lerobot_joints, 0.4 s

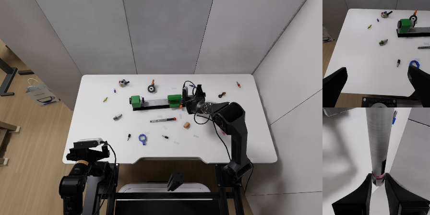R joints 33 120 -62 -83 48 17, 432 -216 79, 65 -44 -62, 71 6 70, 21. L joints -2 0 -28 4 71 -6, 89 320 245, 77 4 -64, 7 -100 2, 100. Camera -126 32 1012, 46 0 -89, 0 -100 0
{"right_j1.pos": 32.9, "right_j2.pos": 120.3, "right_j3.pos": -62.2, "right_j4.pos": -83.1, "right_j5.pos": 48.4, "right_j6.pos": 17.0, "right_grip.pos": 21, "left_j1.pos": -2.1, "left_j2.pos": 0.0, "left_j3.pos": -28.1, "left_j4.pos": 4.1, "left_j5.pos": 71.4, "left_j6.pos": -6.2, "left_grip.pos": 100}

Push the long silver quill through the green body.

{"right_j1.pos": 34.7, "right_j2.pos": 121.3, "right_j3.pos": -64.0, "right_j4.pos": -80.7, "right_j5.pos": 49.8, "right_j6.pos": 15.8, "right_grip.pos": 0, "left_j1.pos": -2.1, "left_j2.pos": 0.0, "left_j3.pos": -28.1, "left_j4.pos": 4.1, "left_j5.pos": 71.4, "left_j6.pos": -6.2, "left_grip.pos": 100}
